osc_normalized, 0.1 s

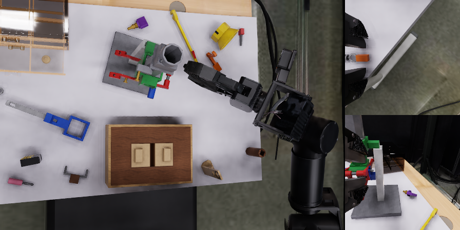R 420 -58 196, 45 76 -46, -13 -46 -88, 26. L 324 429 37, -1 0 -100, 76 65 0, 35. Camera 292 202 876, 4 -30 -95, -1 -95 30

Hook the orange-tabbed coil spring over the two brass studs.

[0.000, 0.000, 0.000, 0.000, 0.000, 0.000, 0.36, 0.000, 0.000, 0.000, 0.000, 0.000, 0.000, 0.14]
